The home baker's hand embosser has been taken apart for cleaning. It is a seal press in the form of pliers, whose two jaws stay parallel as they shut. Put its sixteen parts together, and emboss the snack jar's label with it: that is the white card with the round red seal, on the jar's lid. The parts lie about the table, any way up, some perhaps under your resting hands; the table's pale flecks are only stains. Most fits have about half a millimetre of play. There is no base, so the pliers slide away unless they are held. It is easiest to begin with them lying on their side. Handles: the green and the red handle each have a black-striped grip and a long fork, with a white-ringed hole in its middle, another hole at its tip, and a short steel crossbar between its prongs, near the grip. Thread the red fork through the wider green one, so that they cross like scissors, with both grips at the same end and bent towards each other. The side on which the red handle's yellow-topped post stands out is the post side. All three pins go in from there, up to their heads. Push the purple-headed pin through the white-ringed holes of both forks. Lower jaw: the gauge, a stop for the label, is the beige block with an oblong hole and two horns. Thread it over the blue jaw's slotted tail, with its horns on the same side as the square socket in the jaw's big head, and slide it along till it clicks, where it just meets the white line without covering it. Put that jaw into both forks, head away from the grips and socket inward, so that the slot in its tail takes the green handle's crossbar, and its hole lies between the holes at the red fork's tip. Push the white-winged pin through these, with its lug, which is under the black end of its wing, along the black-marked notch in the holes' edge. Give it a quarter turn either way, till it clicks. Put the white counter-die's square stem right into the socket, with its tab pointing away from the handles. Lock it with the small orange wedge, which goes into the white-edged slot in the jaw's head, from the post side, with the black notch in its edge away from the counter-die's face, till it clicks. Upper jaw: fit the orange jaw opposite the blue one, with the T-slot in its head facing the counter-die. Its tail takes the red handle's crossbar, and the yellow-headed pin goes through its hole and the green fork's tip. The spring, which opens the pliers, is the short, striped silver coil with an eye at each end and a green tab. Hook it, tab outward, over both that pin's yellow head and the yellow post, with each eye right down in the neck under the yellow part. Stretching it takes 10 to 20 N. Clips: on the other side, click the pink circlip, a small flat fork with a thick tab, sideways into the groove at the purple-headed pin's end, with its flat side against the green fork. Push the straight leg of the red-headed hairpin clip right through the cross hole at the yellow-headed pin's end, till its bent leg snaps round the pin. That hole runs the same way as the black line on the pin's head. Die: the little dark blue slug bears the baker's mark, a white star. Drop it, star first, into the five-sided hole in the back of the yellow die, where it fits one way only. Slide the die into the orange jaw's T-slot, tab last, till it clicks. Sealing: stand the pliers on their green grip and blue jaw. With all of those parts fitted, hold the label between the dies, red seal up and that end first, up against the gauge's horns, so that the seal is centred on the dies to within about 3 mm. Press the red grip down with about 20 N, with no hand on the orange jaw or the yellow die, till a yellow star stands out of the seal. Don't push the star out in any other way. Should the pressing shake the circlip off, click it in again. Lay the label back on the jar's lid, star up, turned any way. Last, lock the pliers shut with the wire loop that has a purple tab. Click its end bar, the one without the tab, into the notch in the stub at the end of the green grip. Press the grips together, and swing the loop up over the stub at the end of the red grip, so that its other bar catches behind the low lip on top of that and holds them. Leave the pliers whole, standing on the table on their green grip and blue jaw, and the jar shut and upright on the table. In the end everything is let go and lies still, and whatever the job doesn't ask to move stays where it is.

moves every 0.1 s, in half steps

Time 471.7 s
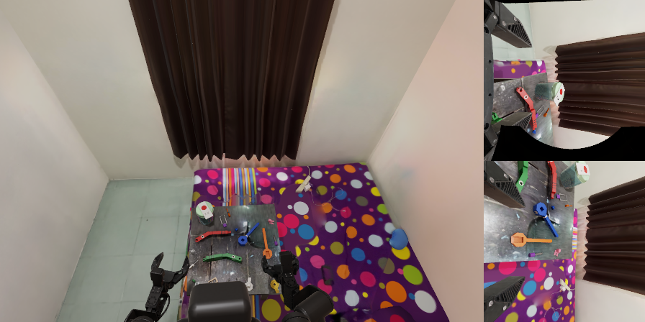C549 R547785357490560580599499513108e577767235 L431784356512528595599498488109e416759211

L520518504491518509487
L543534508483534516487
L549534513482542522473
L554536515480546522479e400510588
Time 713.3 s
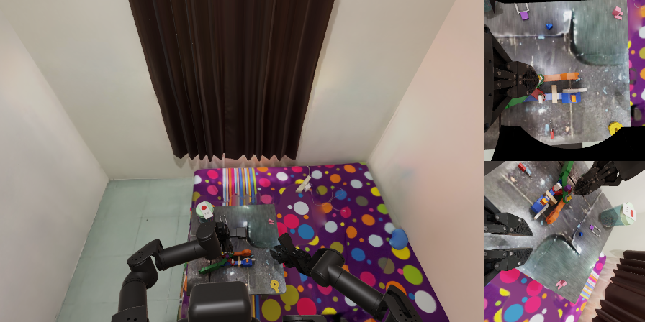C549 R547799365461577550577498564021e620711274 L492811367526597500503499400000e415745321

R535490467498532504500 L508494499
R522494474498522504500 L506494499
R508498479496514504500e495448511 L506494499
R501502486496508504500e497472510 L508494499
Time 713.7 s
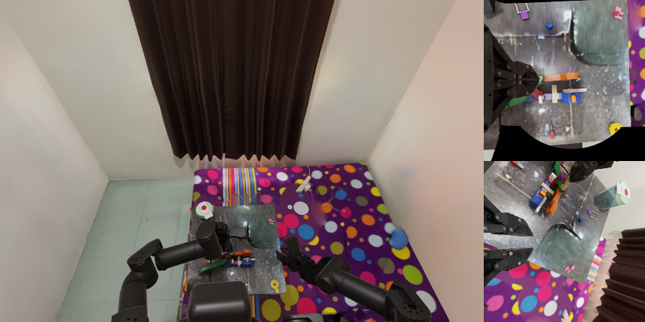C549 R553796362468576556586499551021e620697274 L492811367526597500503499400000e415745321

R493506487 L508494499
R489506489 L508494499
R489502493 L506494499
R489502493 L506496499
R489502493 L506496499
R489502493 L506496499
R489502493 L504496500
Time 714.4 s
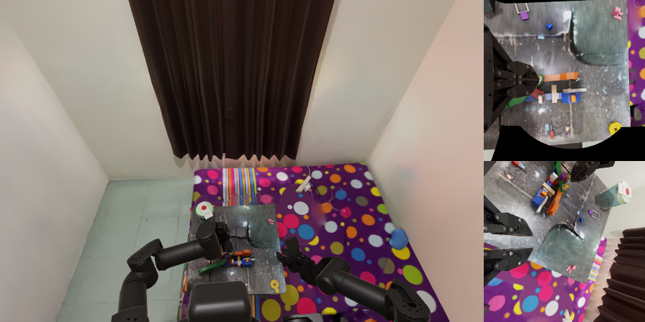C549 R553797362468577556586499551021e620696275 L492811367526597500503500400000e415745321

R489502493 L504496500
R491502495 L506496499
R494502497 L506496499
R496500496 L504496500
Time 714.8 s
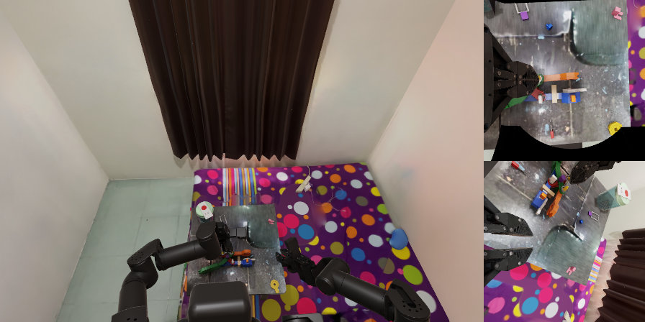C549 R552797361467576556586500551021e620696275 L492811367526597500503500400000e415745321

L504496500
L506496499
L506496499
L506496499
L508508503
L511516507
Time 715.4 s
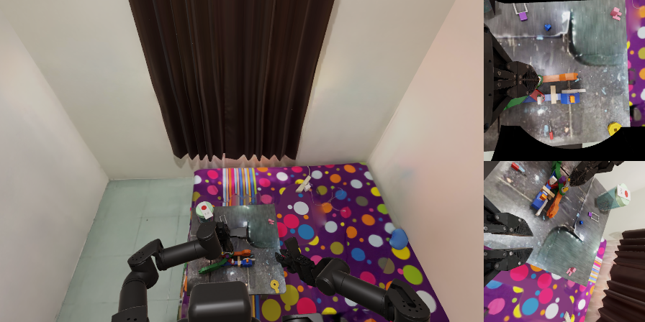C549 R552797361467576555586501551021e620696275 L493812368526597501502500400000e415745321

L509520505
L508516501
L506514499
L504512500
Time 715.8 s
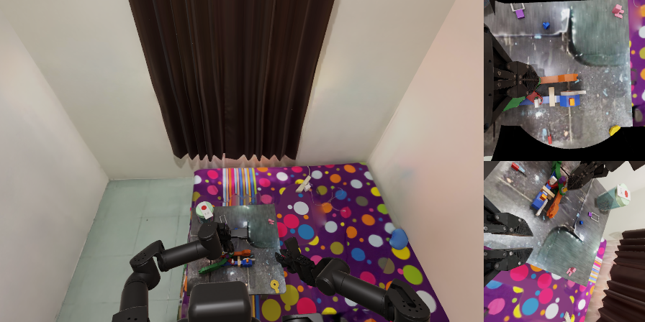C549 R552797361467576555586501551021e620696275 L494815368526597500502500400000e416747320

L504512500
L504512500
L504512498
L502512496
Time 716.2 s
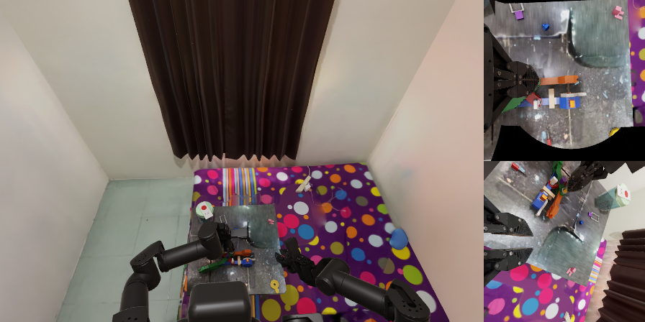C549 R552797361467576555586501551021e620696275 L494816369526596501502501400000e417747320

L501510494
L501510492
L501510492
L501510492
L501510492
L501510492
L501510492
L501510492
L501510492
L501510492
L501510492
L501510492
L499488492
